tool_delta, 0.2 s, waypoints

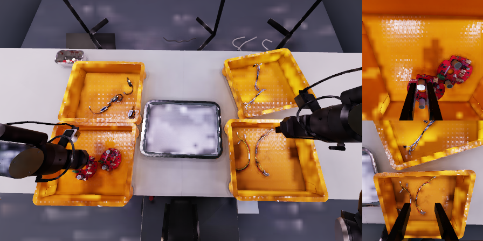R 364 454 100, -3 99 11, 100 4 -5, 45. L -387 546 3, -1 100 -1, 100 1 0, 16. Camera 602, 0 96 29, 100 0 0

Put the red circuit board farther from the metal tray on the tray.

L540606459500501501484
